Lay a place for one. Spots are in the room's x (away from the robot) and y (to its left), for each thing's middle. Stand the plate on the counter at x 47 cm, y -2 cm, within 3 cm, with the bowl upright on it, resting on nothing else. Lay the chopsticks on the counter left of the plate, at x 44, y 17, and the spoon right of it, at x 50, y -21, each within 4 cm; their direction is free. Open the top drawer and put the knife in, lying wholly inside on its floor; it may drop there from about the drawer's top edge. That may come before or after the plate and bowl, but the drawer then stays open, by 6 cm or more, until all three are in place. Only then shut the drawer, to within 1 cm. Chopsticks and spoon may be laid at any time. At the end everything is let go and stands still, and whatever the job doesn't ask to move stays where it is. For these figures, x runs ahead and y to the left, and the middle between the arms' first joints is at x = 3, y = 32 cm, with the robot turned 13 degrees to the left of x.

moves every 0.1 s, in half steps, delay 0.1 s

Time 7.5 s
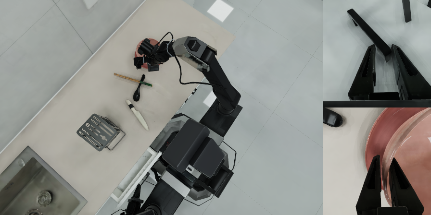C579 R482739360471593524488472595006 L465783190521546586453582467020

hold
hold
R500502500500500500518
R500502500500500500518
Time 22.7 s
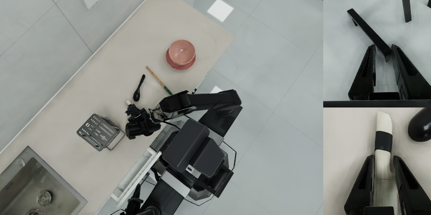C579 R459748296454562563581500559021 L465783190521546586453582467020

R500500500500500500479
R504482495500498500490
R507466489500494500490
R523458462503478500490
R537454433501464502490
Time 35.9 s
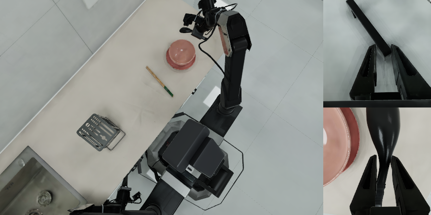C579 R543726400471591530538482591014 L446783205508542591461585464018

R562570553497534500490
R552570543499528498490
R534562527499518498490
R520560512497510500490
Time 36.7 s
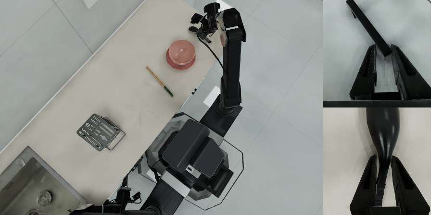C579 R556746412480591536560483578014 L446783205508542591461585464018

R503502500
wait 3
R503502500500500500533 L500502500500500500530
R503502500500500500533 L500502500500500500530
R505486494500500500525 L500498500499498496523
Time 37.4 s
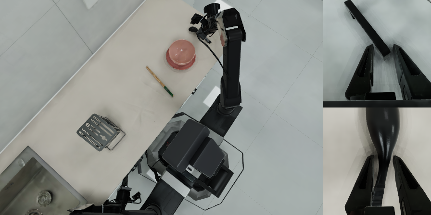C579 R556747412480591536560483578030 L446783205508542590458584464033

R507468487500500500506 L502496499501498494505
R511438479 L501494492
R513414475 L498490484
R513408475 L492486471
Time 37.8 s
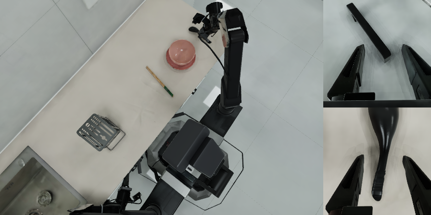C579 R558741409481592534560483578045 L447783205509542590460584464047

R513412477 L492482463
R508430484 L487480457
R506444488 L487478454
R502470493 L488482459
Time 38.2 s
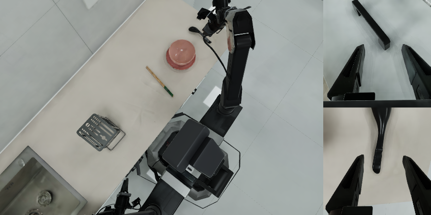C579 R561727404481592535560483578045 L446779198510542590459584465047

R500486497 L490484465
R499494498 L494490479
R499494498 L494496492
R499496498
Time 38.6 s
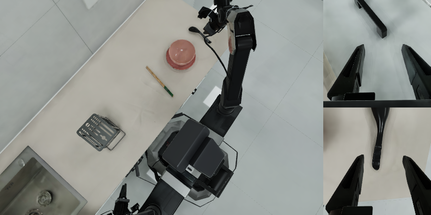C579 R561725404481592535560483578045 L445777192508542590461585464047

R498494501
hold
hold
hold
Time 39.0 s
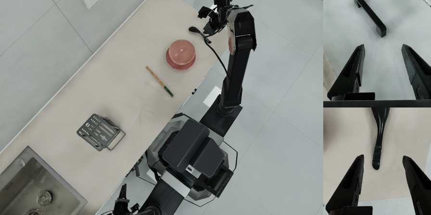C579 R561724404480591536560483578045 L445777192508542590460585464047

hold
hold
hold
hold
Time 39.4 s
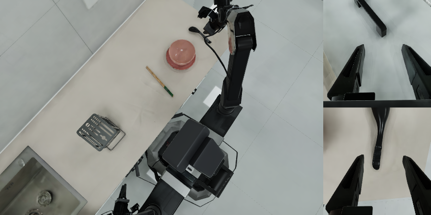C579 R561724404480591535560483578045 L445777192508542590461585464047

hold
hold
hold
hold
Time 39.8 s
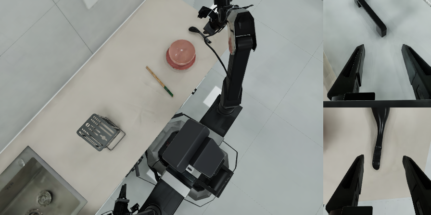C579 R561724404480591535560483578045 L445777192508542590461585464047

hold
hold
hold
hold
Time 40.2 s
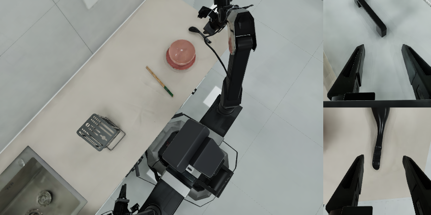C579 R561724404480591535560483578045 L445777192508542590461585464047

done
